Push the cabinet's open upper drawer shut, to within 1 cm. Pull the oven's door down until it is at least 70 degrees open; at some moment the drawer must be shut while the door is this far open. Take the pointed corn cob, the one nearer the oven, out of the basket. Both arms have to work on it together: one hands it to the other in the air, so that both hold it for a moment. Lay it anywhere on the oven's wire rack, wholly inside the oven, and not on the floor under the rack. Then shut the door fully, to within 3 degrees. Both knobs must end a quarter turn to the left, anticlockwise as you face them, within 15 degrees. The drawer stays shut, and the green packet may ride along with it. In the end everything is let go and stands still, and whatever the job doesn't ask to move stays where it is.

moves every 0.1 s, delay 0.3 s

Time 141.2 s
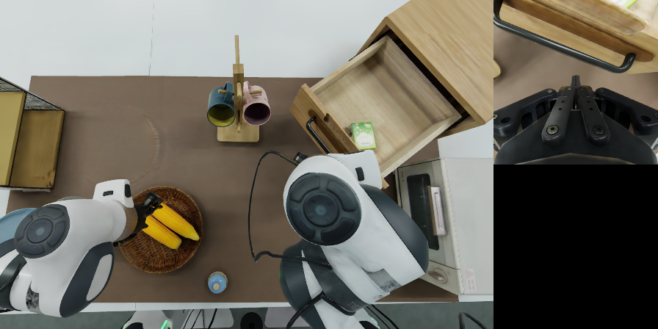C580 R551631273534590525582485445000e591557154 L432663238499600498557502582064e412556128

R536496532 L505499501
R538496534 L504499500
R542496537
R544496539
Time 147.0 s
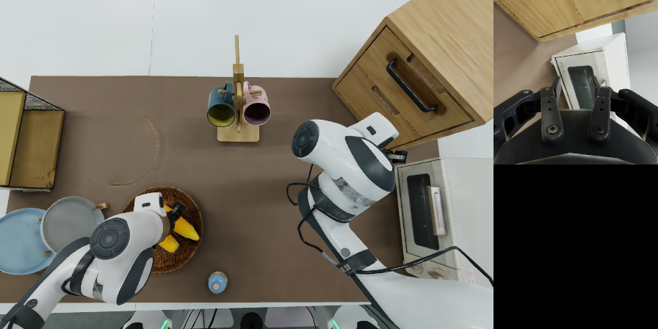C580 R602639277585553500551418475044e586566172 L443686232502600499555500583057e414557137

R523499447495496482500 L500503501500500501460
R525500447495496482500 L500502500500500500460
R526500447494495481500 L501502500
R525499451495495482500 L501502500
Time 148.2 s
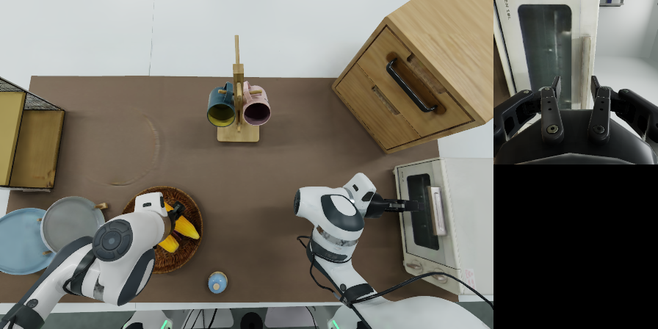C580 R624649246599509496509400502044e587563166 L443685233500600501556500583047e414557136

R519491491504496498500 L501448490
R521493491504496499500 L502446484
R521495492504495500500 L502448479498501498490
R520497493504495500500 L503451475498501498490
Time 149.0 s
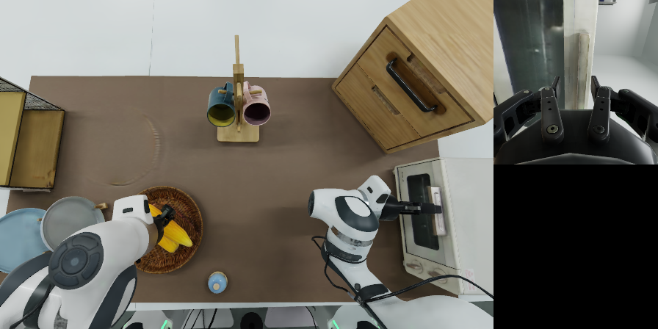C580 R634647244600505495505400503044e589562165 L442664231497600502554500584047e414557122

R502496493503494501500 L505473480498502496490
R502496493503495500500 L505475481498502496490
R502496492503496500500 L505477482498503496490
R501497492502497500500 L505478483498503496490
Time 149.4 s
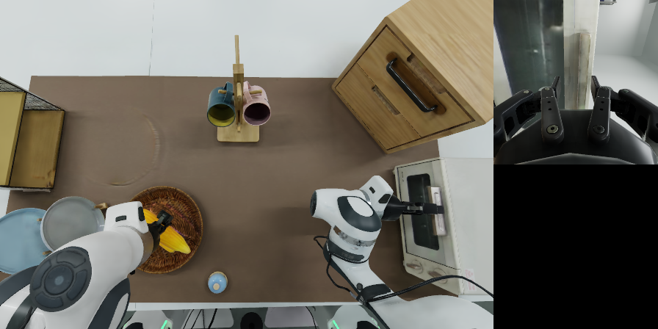C580 R636648244600505496505400503044e590561165 L442658228497600502554500584047e414557115

R500499495 L505479483497503496490
R499500497 L504479483497503496490
L505481484497503496490
R499501501500500500460 L505483487498503496490
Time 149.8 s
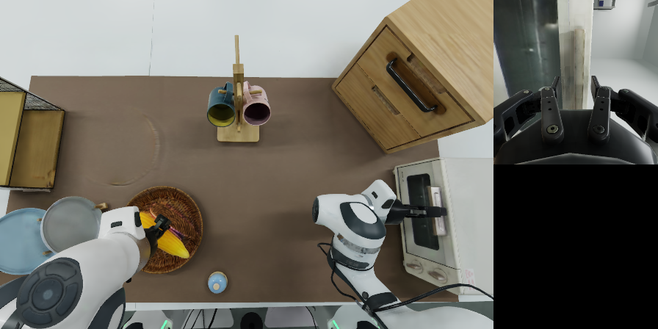C580 R637646243600505499505400500044e591560162 L442654225497600502554500584047e413558112

R500501502500500500460 L505484488498503496490
R500501502500501500460 L505486489498503496490
R500501502500501500473 L505487489497503496490
R500504502499501501488 L505487489497503496490
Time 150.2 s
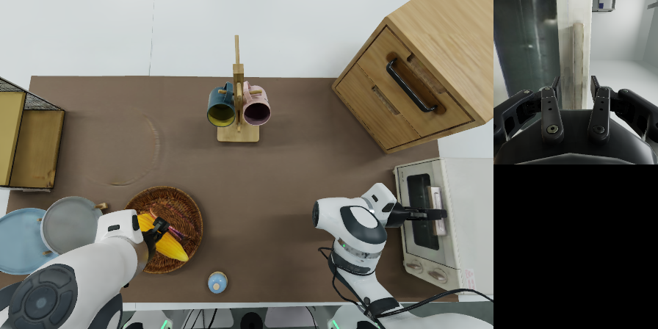C580 R636646242600505501505400500036e592559160 L442653224496600502554500584047e413559110

R500504502500501501487 L504488491498502497490
R500504502500501501487 L503490494
R500504502 L502495497
R500504502
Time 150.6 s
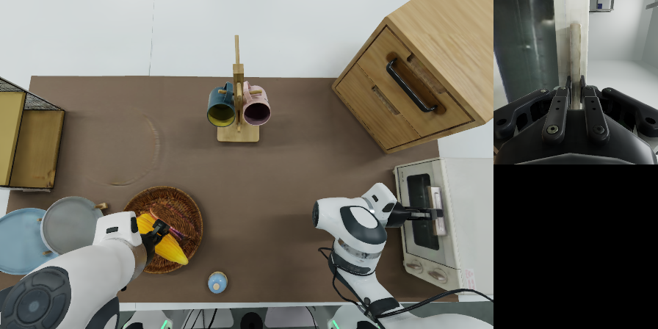C580 R636646242600505501505400500013e592559160 L443651222498600501555500584047e413559109

R500504502
R500504502 L500502501
R500504502 L500502502
R500504502 L500502502
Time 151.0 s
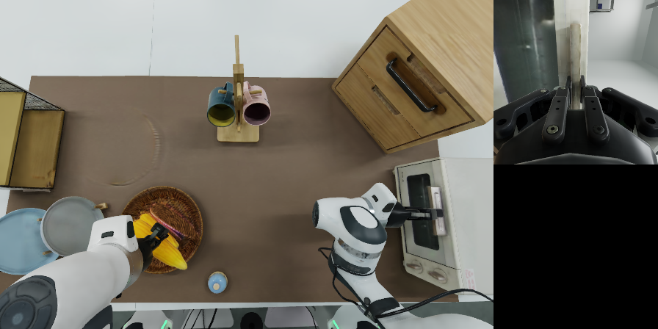C580 R636646242600505501505400500013e592559160 L443649221500600500556500583047e412559107

R500504502 L500502502
R500504502 L500502502
R500504502 L500501502
R500504502
R500504502 L500499502
R500504502
R500504502
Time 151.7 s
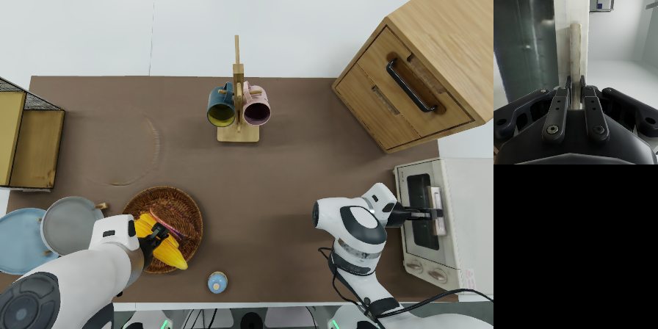C580 R636646242600505501505400500013e592559160 L443649221500600500556501583047e412559107

R500504502
R500504502
R500504502
R496503501500501500490
R492503500499501499490
R483506500499501497490
R474509500499501495490
R465513500500501493490
R458518500500501492490
R455522500500501494490
R454526500500501496490
R460525500500501500514
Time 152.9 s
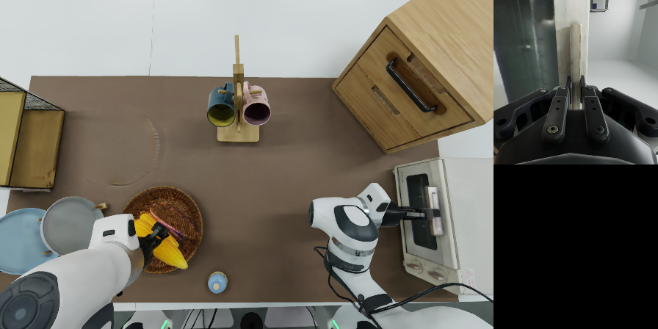C580 R634646242600499500499400500014e589561163 L444649221500600500556500583047e412559108

R466522500500501503513
R473517500500501506532
R479511499500501507528
R487502497500502506540
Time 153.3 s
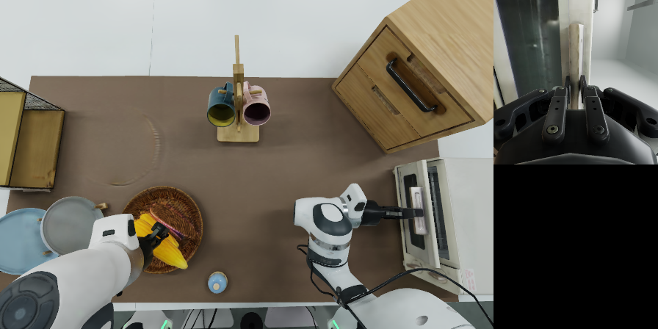C580 R625649242600493501493400500016e584565169 L444649221500600500556500583047e412559108

R492499496500502506531
R493504495500502509520
R494509494499502512508
R495516493499502517500
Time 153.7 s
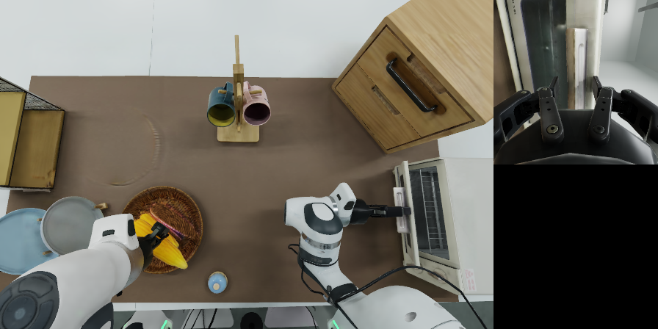C580 R618654243600501502501400500055e582566170 L443649221500600500556500583047e412559108

R497520493499502521500
R498524492499501524500
R499525491499501525500
R500525490499500525500
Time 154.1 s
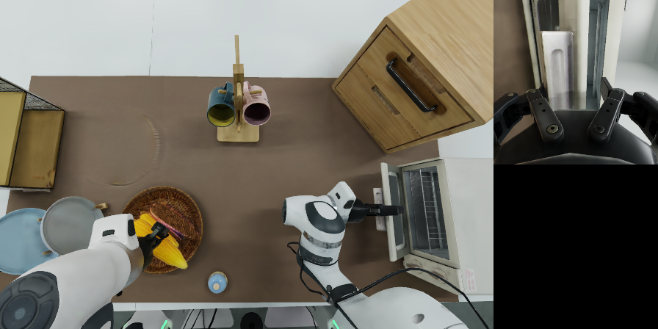C580 R616662244599515501515401499069e583565169 L443649221500600500556500583047e412559108

R500524489498500524500
R501522488498500521500 L506497501501507495490
R502520487498500518500 L513493501502513490490
R502512487498500511500 L520490500503519486490
